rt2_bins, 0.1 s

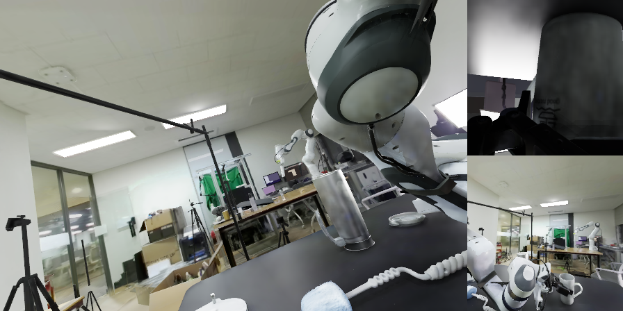R 655 -203 64, 57 -67 -47, 76 65 -1, 89. Camera 21 411 263, 98 -3 21, 5 -94 -34

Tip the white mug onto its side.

0 128 128 128 128 128 128 0
